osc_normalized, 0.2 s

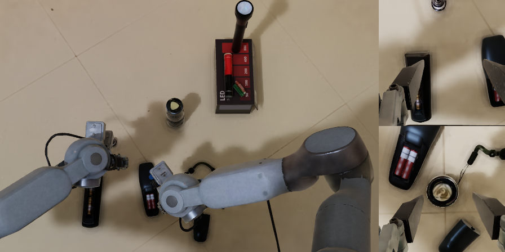R 286 -5 67, 11 5 -99, 49 -87 1, 59. L 398 158 121, 17 -3 -98, -15 -99 0, 67. Camera 97 -21 1460, 27 -3 -96, -12 -99 0

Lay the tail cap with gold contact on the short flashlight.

[-0.031, 0.005, -0.036, -0.001, 0.006, 0.026, -0.18, 0.005, 0.006, 0.004, 0.005, -0.004, -0.005, -0.30]
